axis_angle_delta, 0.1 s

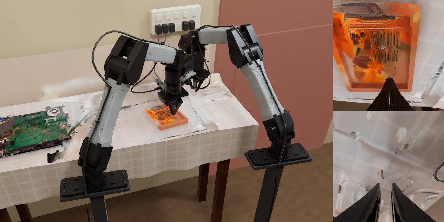R 442 -139 36, 5 1 -100, 86 50 5, 21. L 279 -6 42, 2 -3 -100, 27 -96 3, 2. Camera -771 248 819, 79 -17 -58, -21 -98 0

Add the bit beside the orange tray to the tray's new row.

right position: -0.4 0.1 -0.7; rotation: -0.02 0.87 0.49 1.9; gripper: 2.1
left position: -0.1 -0.2 -1.3; rotation: 0.20 0.98 0.00 1.4; gripper: 0.0
